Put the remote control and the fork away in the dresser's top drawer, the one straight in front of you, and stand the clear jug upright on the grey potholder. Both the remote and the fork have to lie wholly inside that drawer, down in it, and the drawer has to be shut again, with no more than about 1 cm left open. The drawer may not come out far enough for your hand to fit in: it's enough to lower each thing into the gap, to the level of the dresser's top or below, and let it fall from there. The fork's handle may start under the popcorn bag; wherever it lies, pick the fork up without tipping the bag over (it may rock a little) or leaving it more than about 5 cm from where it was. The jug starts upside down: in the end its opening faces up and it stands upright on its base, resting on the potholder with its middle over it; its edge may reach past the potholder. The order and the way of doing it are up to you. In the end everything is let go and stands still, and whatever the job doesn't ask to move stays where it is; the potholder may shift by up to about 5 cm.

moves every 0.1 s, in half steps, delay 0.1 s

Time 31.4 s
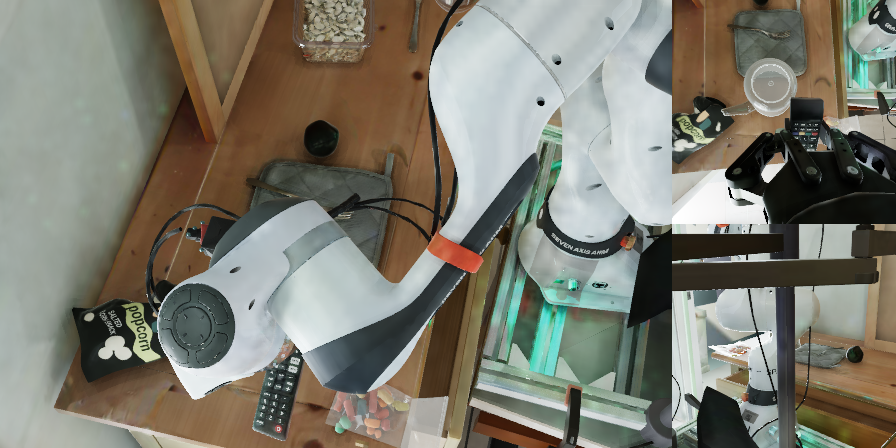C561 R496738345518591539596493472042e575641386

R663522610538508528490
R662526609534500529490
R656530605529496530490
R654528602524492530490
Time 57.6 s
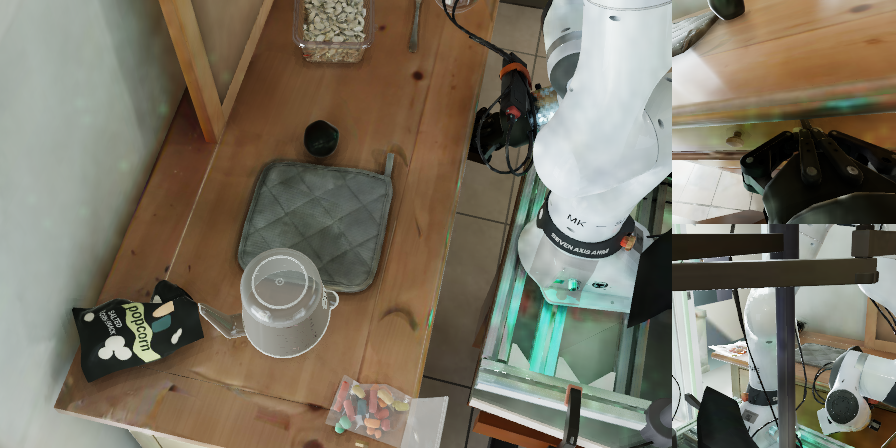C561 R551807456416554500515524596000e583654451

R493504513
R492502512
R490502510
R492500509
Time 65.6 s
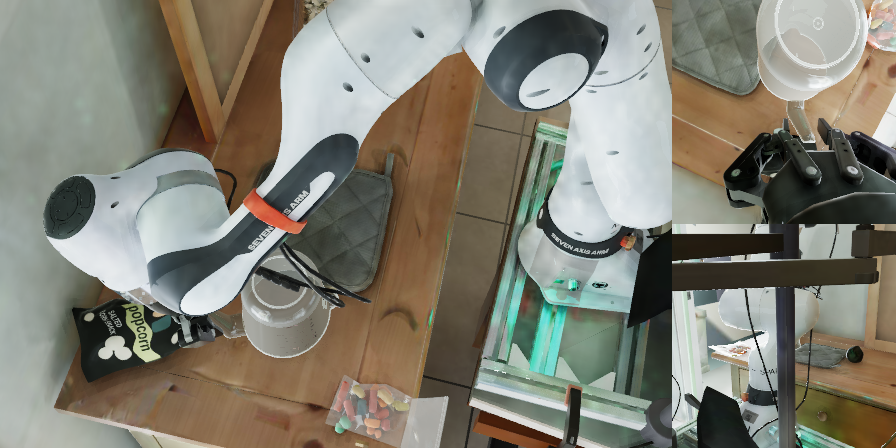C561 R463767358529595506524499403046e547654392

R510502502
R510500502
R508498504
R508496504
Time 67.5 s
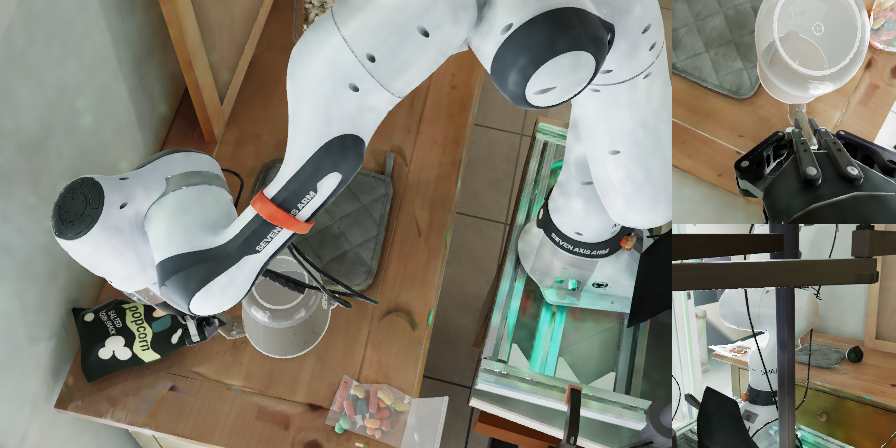C561 R465768359528596507523501403016e548653392

R499502498500500500484
R499502498500500500484
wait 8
R500480500
R500460500
R503434503504504502490
R508406507507506502490
R524396524526520510490
R540394540545534518490
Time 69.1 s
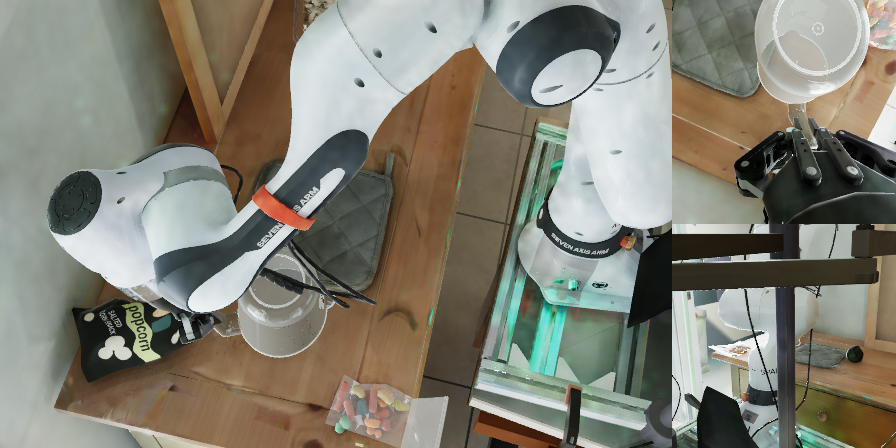C561 R464763359526596508520503402016e551652392

R554404551557546526490
R566416557562552532490
R573428565563556537490
R573436572564558541490
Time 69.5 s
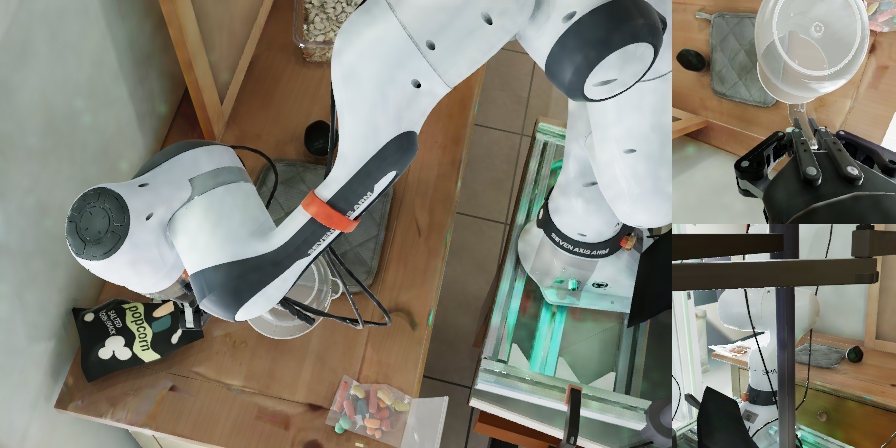C561 R468750365515593533490534407016e560646389

R573442575562556545490
R573446578562554548490
R573446578560552552490
R573444578559550555490
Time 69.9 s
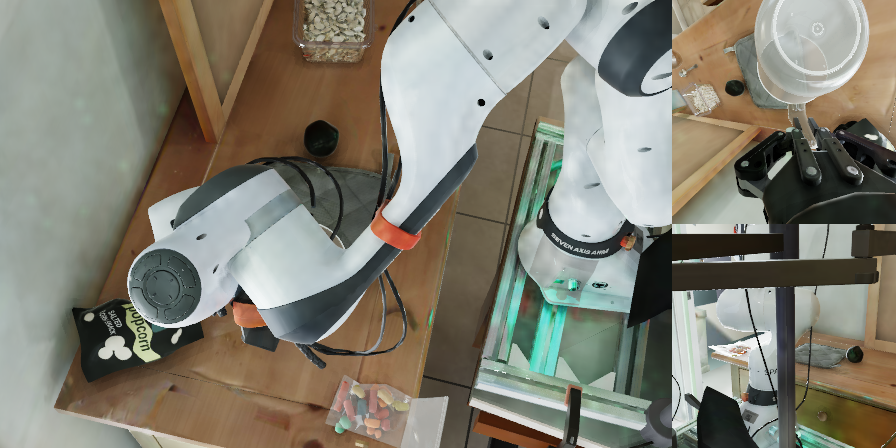C561 R474745372506583555459552425016e568643388

R571442576559548558490
R570440577560546559490
R567444577560542562490
R566448575559540563490
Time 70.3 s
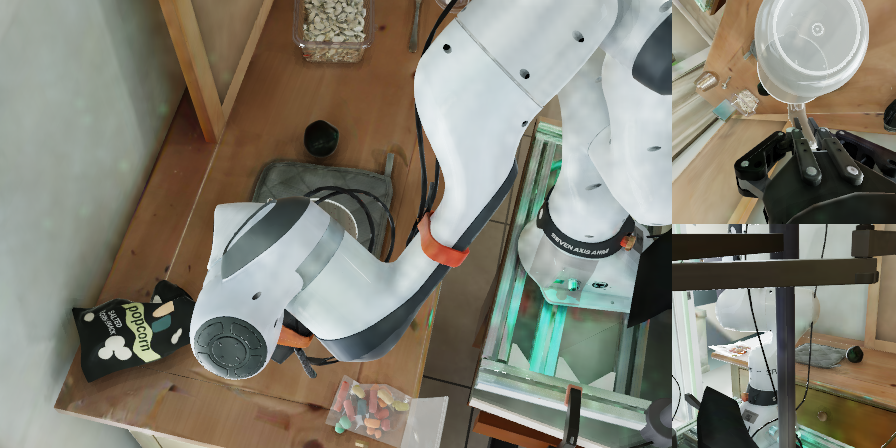C561 R482739382500564577427552456016e572641387

R564456577557538565490
R563462578558538566490
R560474575558534566490
R558486572557532565490
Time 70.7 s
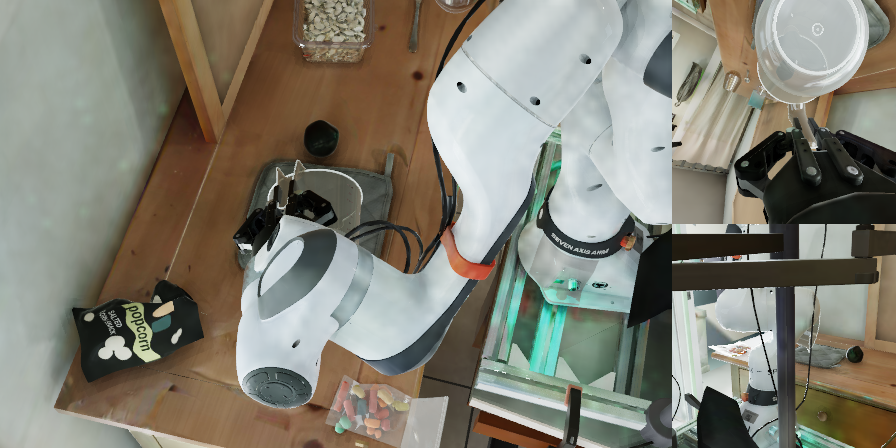C561 R490735392499540592406530485016e572642385

R546500558548526554490
R536508545538520541490
R523512528526512526490
R514512517516508513490
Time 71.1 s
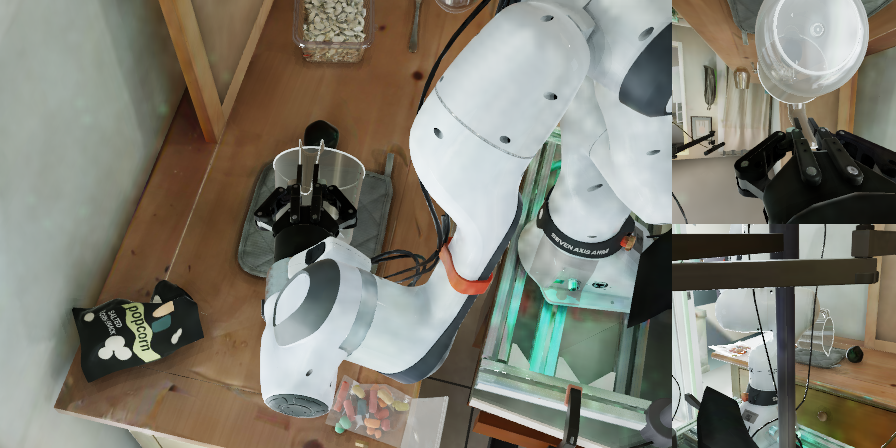C561 R496738400502519598400504501016e567644382

R510510510511506504490
R509510508507504499490
R508502507506504498490
R507502505503504497490
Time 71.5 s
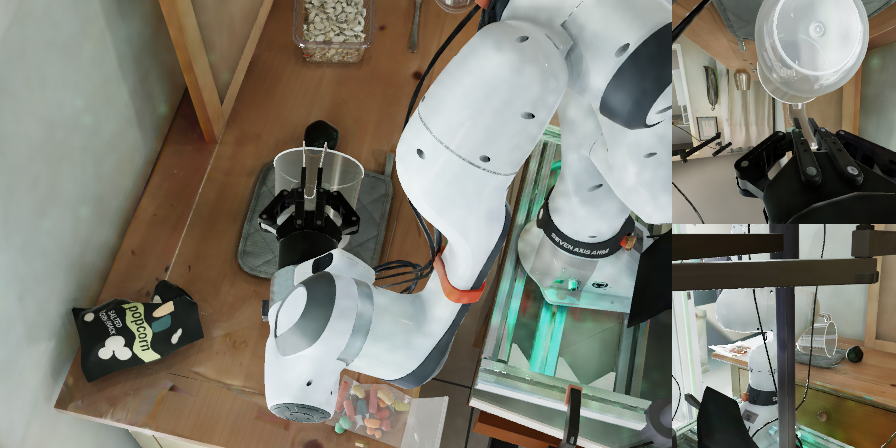C561 R497741401502515599400498502016e564646380

R505502506503504497490
R505502506503504497490
R505502506502504496514
R505502506502504496513
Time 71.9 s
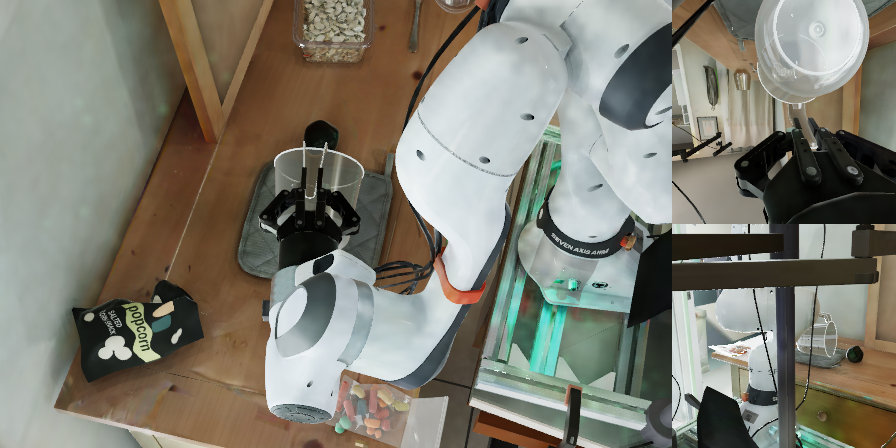C561 R497741401502515599400498502016e563647380

R505502506502504496513
R504498505502504496505
R504494502
R503490500
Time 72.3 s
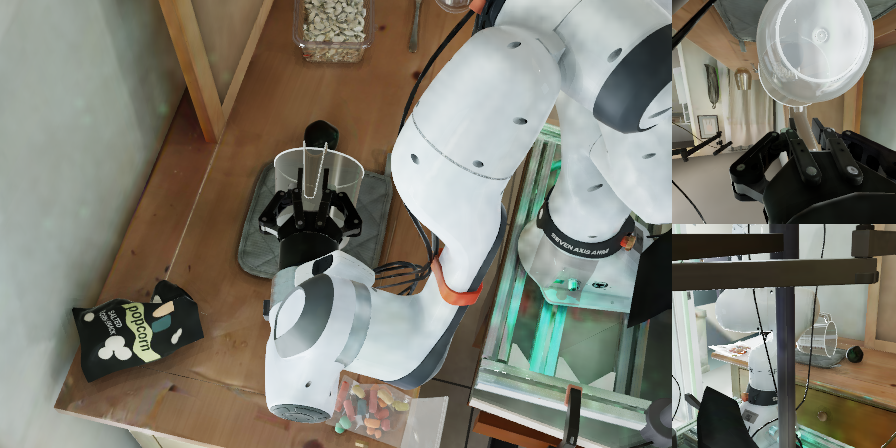C561 R497743402503514599400499503029e562647380

R502490499
R502490499
R502492499
R504496499
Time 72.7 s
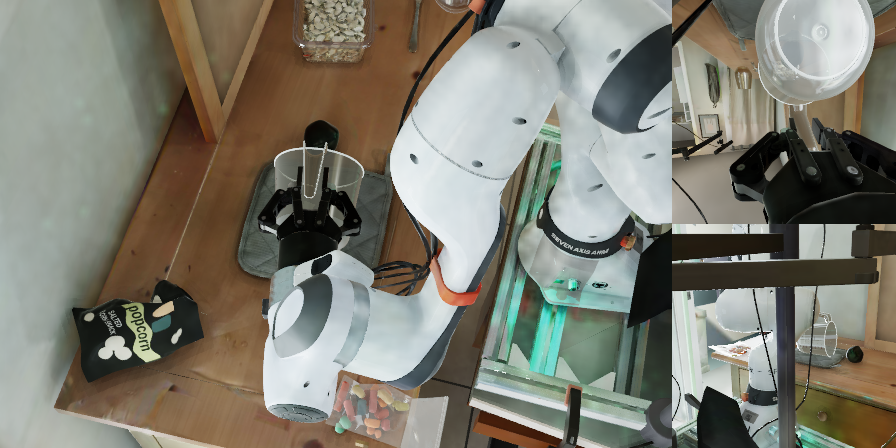C561 R497742402503514599400499504029e562647380

R504498499
R504500499488500497500
R503500500476500499500
R502502499450500502500
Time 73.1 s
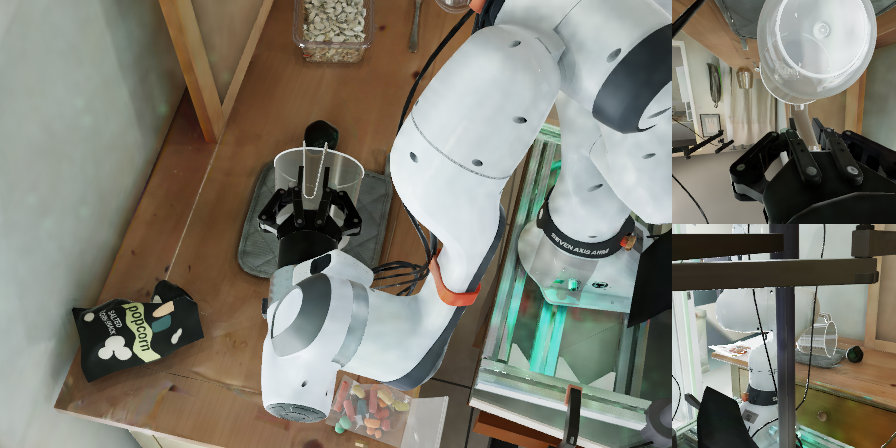C561 R497742402505515599400500505029e563647381

R499504498428498504500
R501500502413496506500
R508494504407494508500
R513496507405494510500
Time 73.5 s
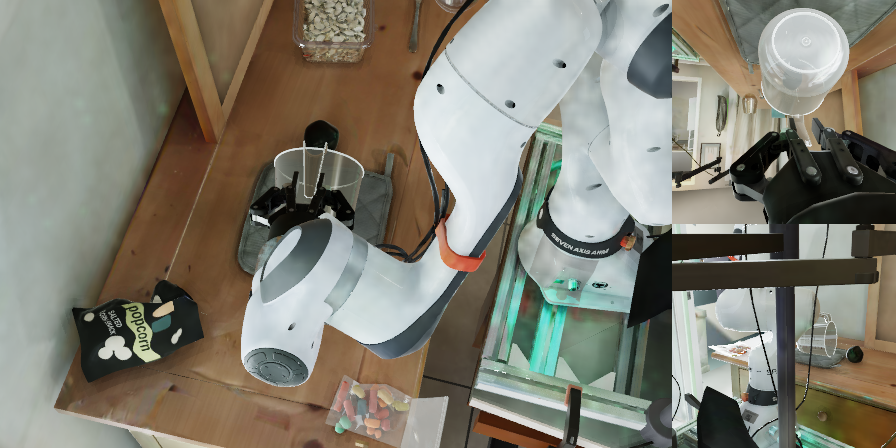C561 R495744400507546588400502507029e574641388

R518500506405494510500
R519506505406494511500
R518510501406494511500
R516512497408494510500
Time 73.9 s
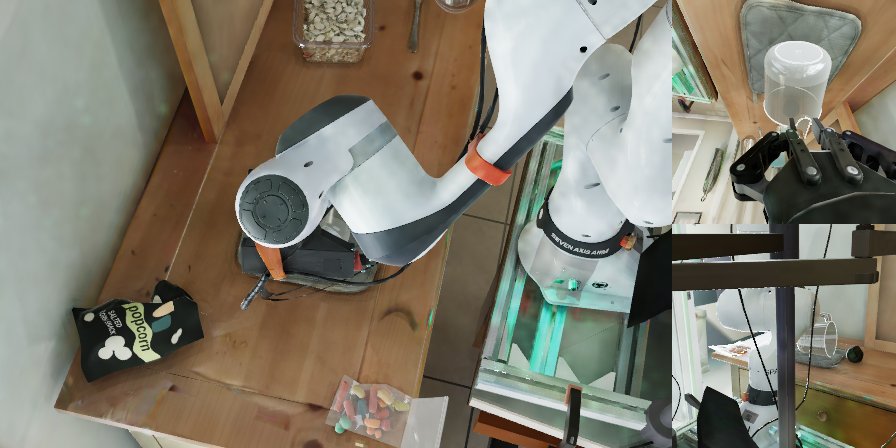C561 R495742401506583556400503507029e594636399

R515512496408496510500
R512512493409496511500
R511512491409498511500
R510512490413498510500
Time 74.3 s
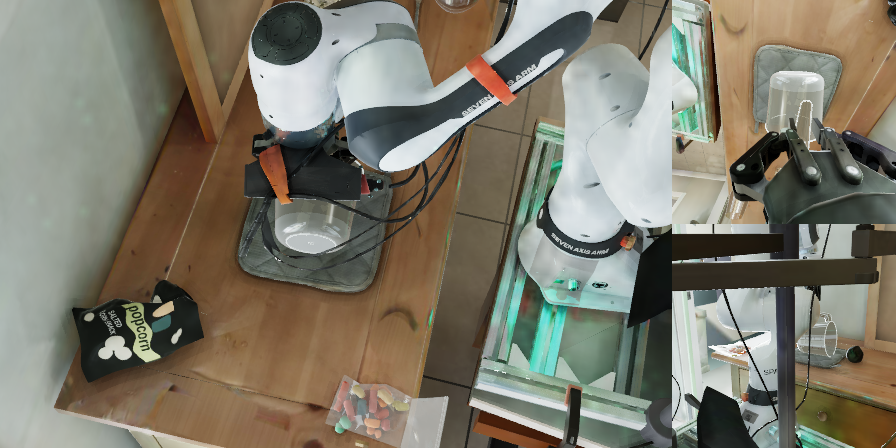C561 R496742400503600504400503505029e607637407

R508512488419500508500
R507514487439500508500
R505514483459500507500e504506537
R506514482478500505500
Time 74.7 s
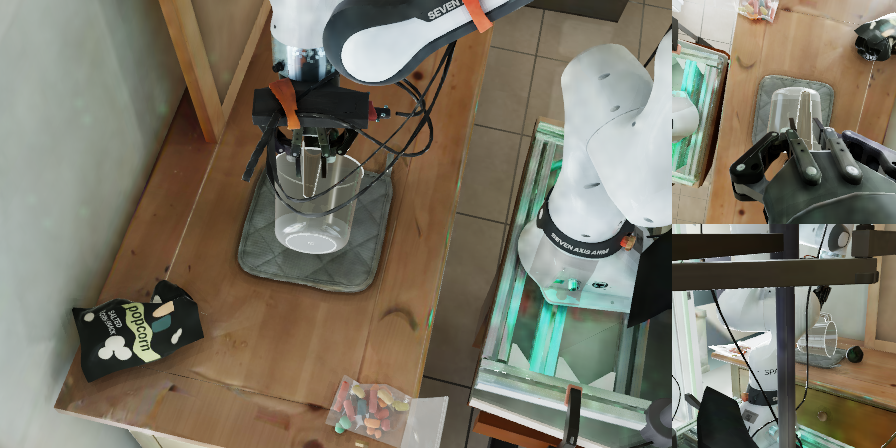C561 R497742401500596471400501504029e610638413

R507514479488500502500
R506514482
R507514487
R507514489498502501471
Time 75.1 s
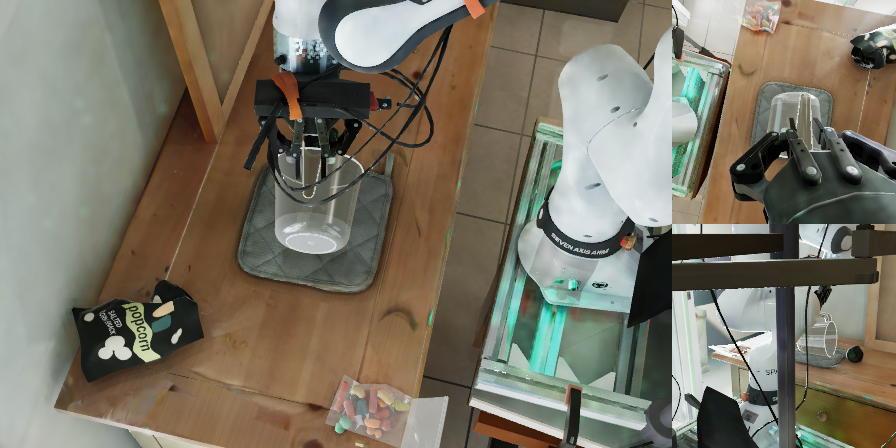C561 R496742400500594465400501503029e610638415

R507514492498502501471
R505512493498502501474
R506508495498502501482
R505508496500502500482
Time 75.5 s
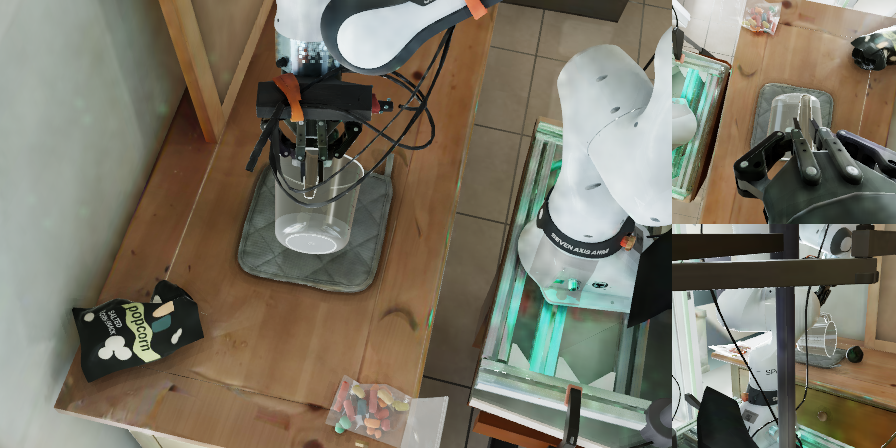C561 R497742399499593464400500503018e610638415

R505508496502502499482
R503508497
R503508497
R502508499
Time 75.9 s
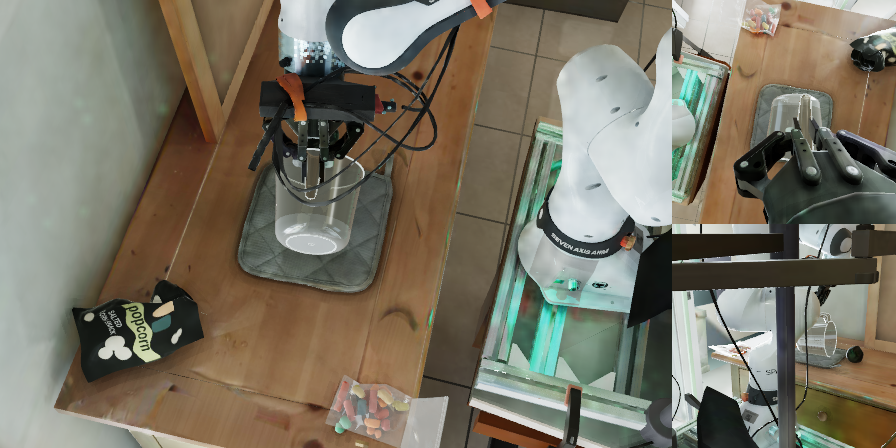C561 R497742399498593463400499503018e611639416

R502508499
R502508499
R502508499
R502508499
R502508499
R502508499
R502508499
R502508499
R502508499
R502504493510502497490
R503498488520502497490
R501488476540502496490
R501480466556502496490
R500482462569502496490
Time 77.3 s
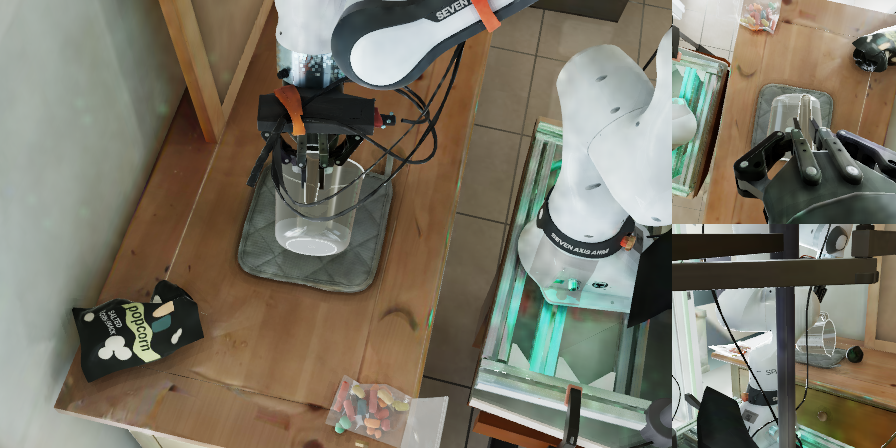C561 R497742396499596472400500503018e612639415

R498484466573502498490
R494492474574504497490
R493502482576506495490
R488512489577506494490
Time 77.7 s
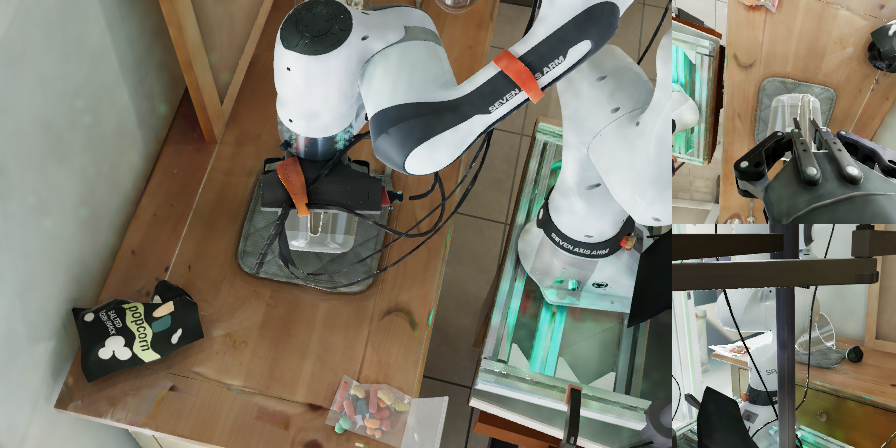C561 R499742387498600506400498502018e611638409

R481518489577506494490
R474526490577506494490
R471530490577506494490
R468538489577506494490
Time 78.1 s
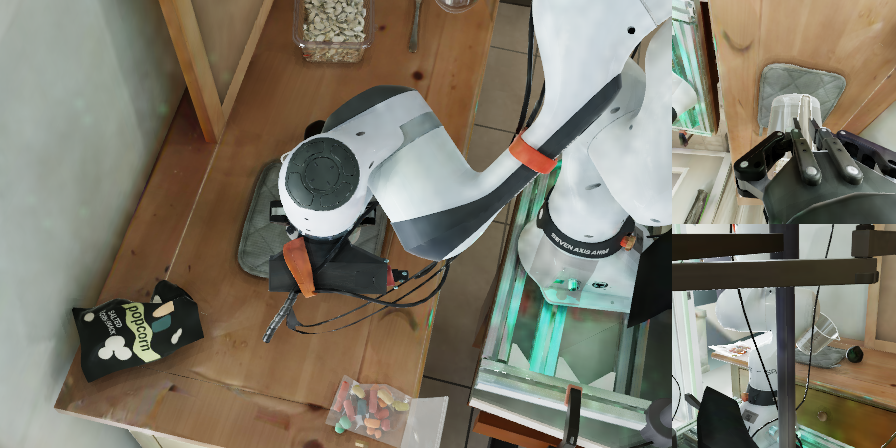C561 R501747384500589546400499501018e599637399

R467544488579506496490
R466550489576506495490
R466552489574506497490
R465544492560506498490
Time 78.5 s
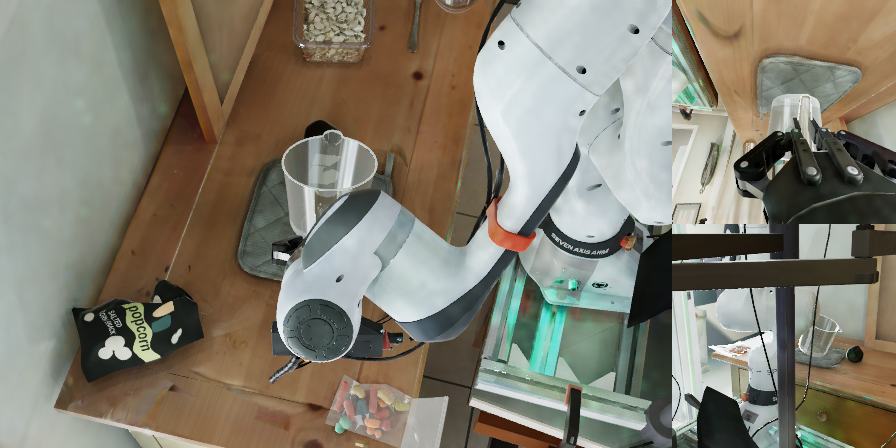C561 R501755383501570571400500502018e583639390

R465534492546506499490
R467522494531506501490
R469512497520504502490
R472508497512504503490
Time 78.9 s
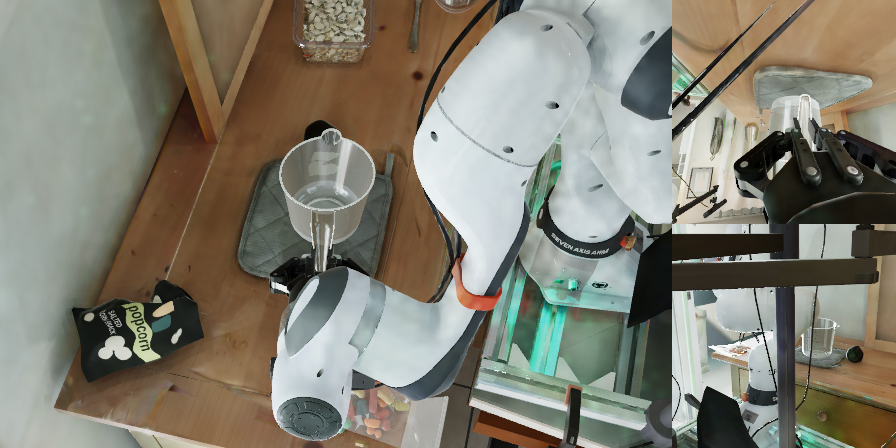C561 R500763382503554584400501503018e567645381

R476506499510502502490
R476502499507502502490
R479498499507502502490
R479498499507502502490
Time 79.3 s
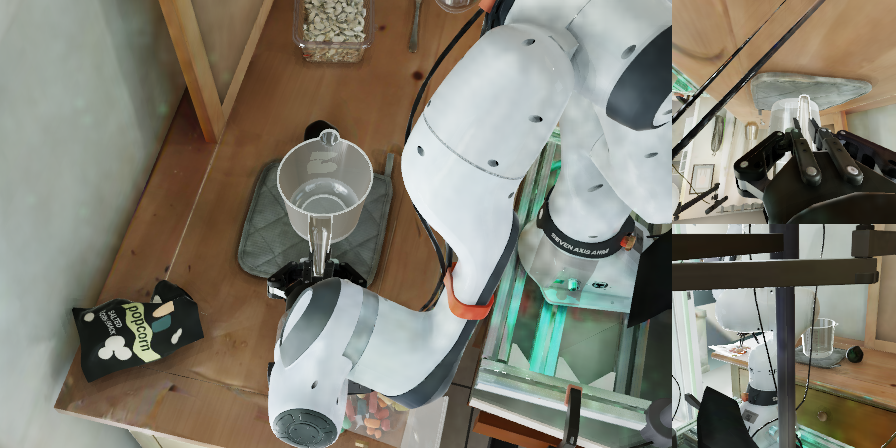C561 R499764382503552585400501503018e564646380

R479496499507502502490
R479496499507502502490
R479496499507502502490
R482496499507502502490
R484496500
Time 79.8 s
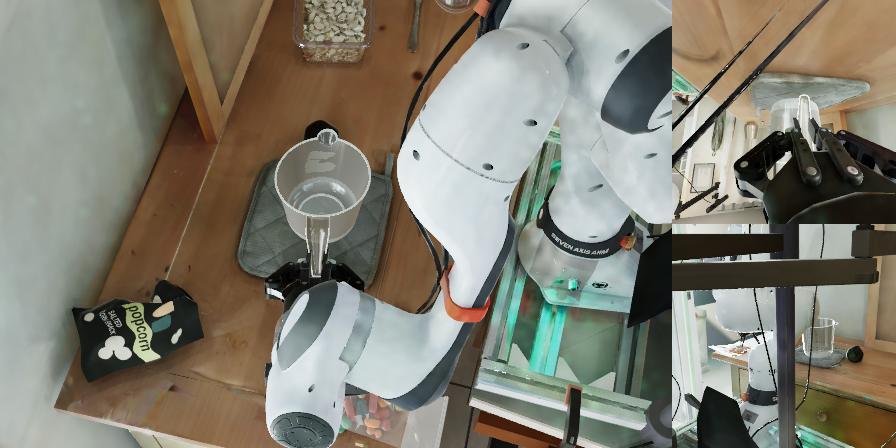C561 R498765382503551586400500503018e563647379

R492494499
R496494501
R501492502
R504492502
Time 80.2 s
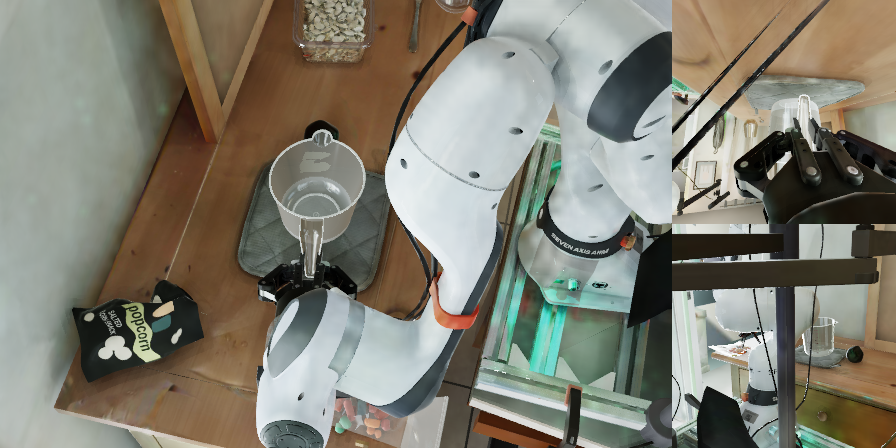C561 R496765382504549587400500504018e561649378

R504494502
R504494502
R503494503
R503496503
R503496503
R503496503
R503496503
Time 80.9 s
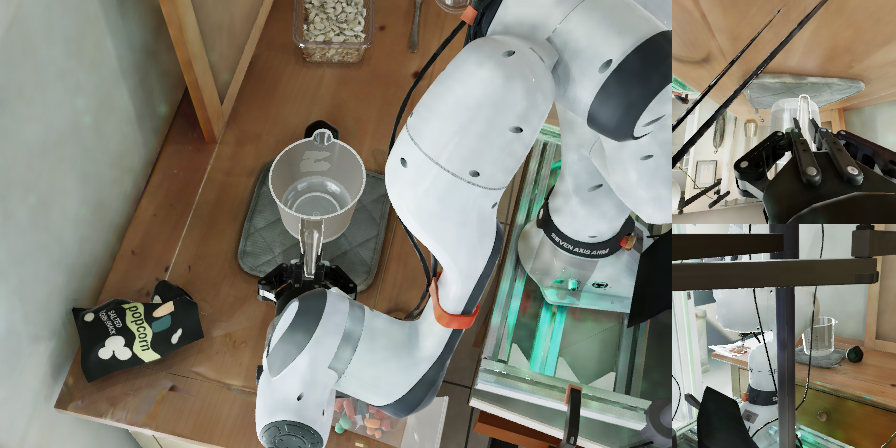C561 R496764382504549587400500504018e561649378

R504498502
R505500503
R505502503
R504502502
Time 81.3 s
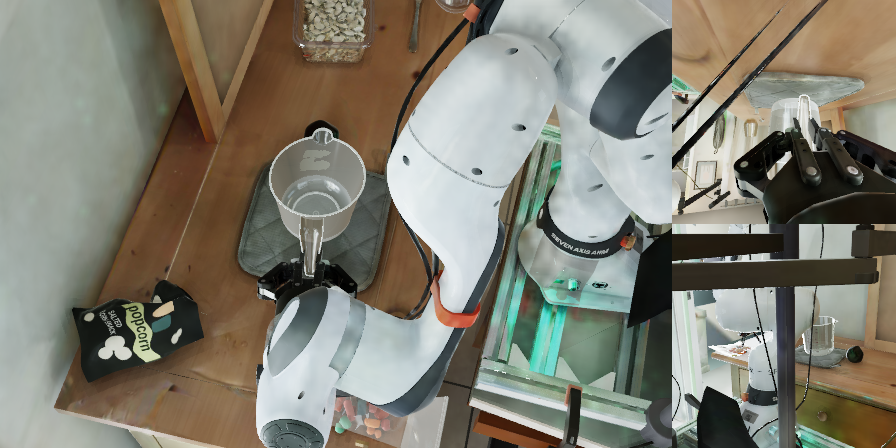C561 R496764382504549587400500504018e561648378

hold
hold
hold
hold
R499502498497500500518
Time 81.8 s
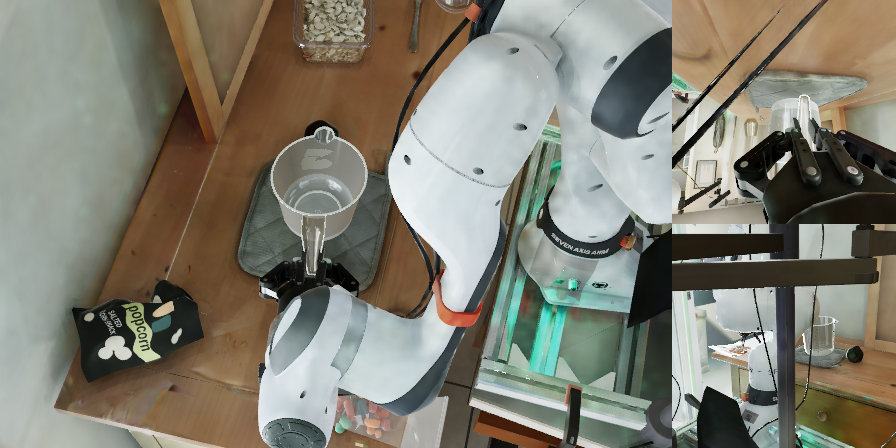C561 R497764382504549587400500504018e561648379

R499502498497500500518
R499502498497500500518
R499504498497500500509
R499504498
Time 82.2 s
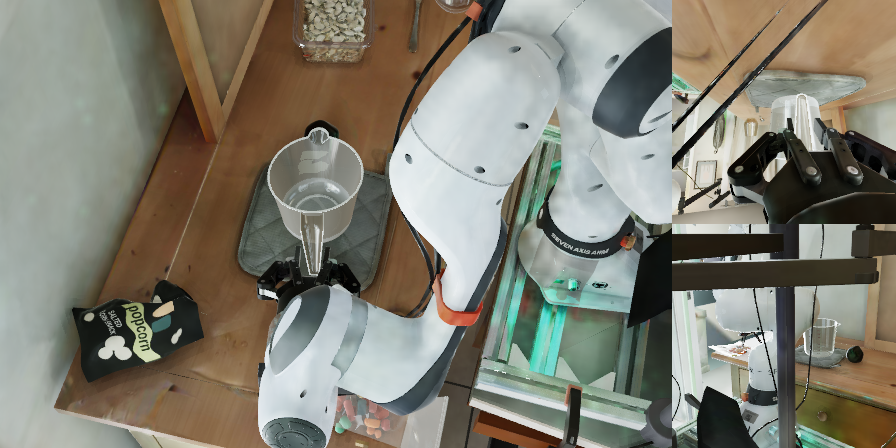C561 R497763382503549587400499504036e562648379

R500506500
R500506500
R500504500
hold
hold
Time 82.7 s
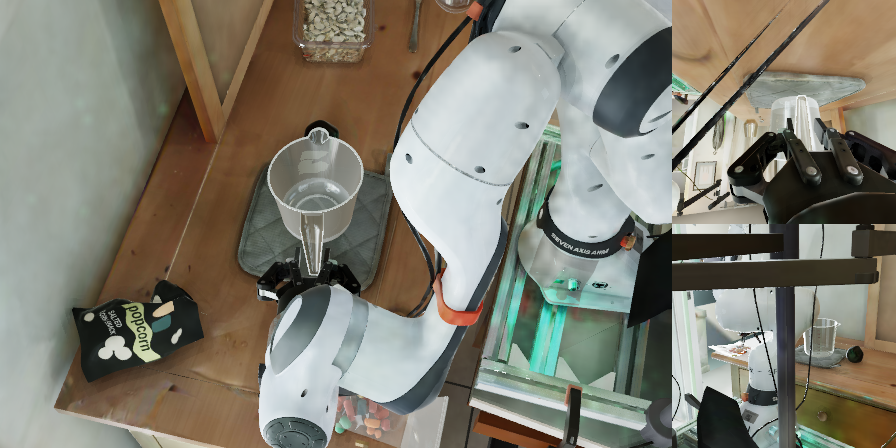C561 R497764382503550587400499504036e562648379

hold
R501494489492500499500
R501486476484500500500
R499470457472500500500
R501454443463502502500
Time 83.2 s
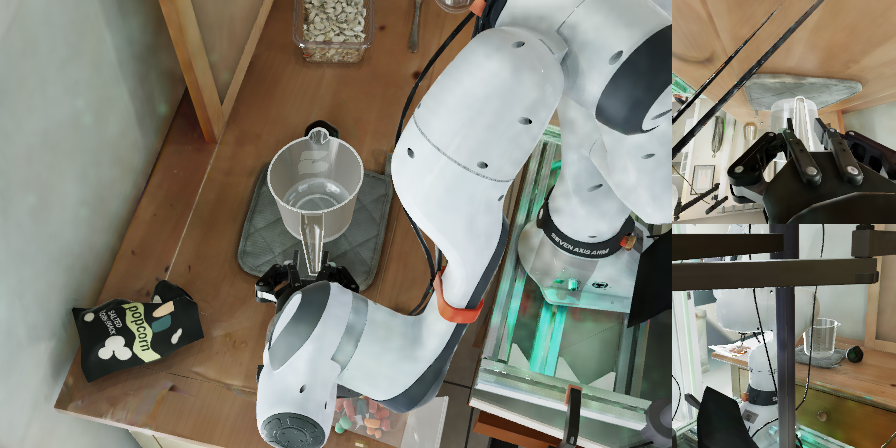C561 R496764380503554584400500504036e563647380

R497432438450502502524
R494416438443500502524
R493412449444500504521
R496416460448500503512
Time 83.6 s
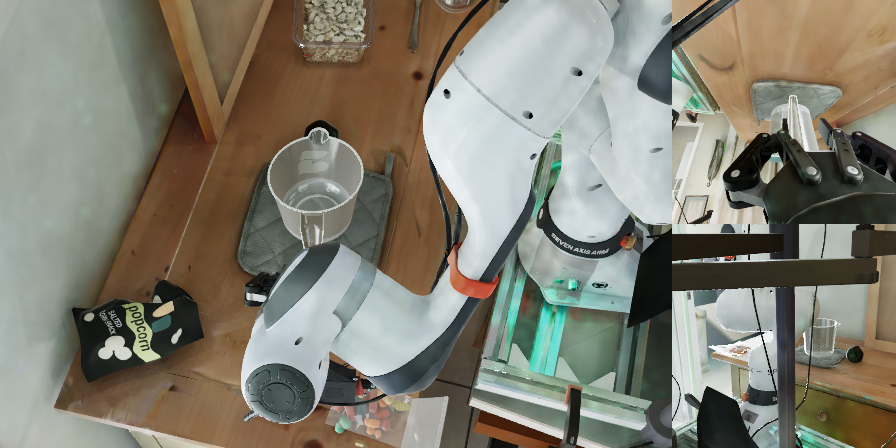C561 R494755370503573568400501504053e573642385

R502440473463500502500
R505466483474500500500
R508492491486500498500
R509508495493500498500
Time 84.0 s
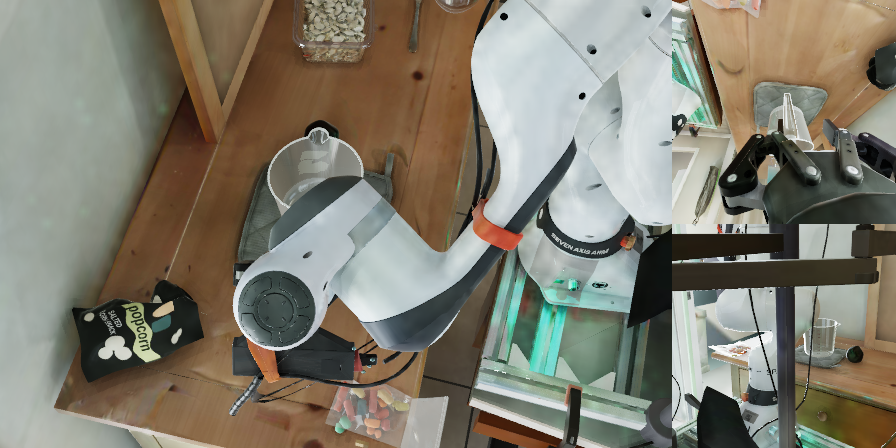C561 R493743366501586551400499503060e585638391

R507514497
R506514498
R506510498
R503508497
